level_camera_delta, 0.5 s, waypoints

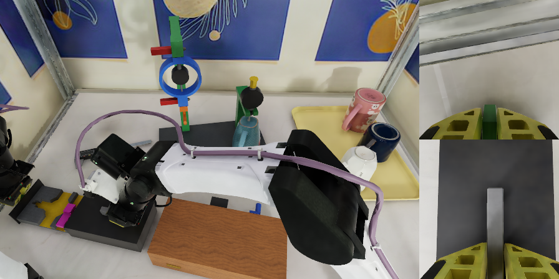R -207 542 301, -50 86 12, 22 0 98, 12. L -492 571 365, -25 97 5, 22 0 98, 11. Camera 606, -1 71 70, 100 1 0

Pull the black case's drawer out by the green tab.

R503501500499501499488 L475497506500500501489
